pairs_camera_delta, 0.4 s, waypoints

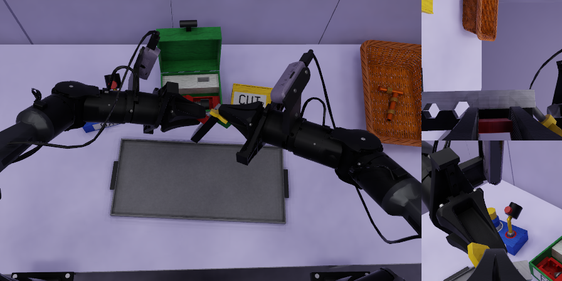R 28 -50 641, -86 -31 40, 50 -69 53, 0. L -27 -48 692, 92 9 38, 39 -38 -84, 22. Camera 855, 4 -39 -92

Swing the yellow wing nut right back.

R: position x=-13 y=+23 z=+7 rotation rx=+0.9 ry=-0.4 rz=-0.6 | L: position x=+0 y=+0 z=+0 grip=-22
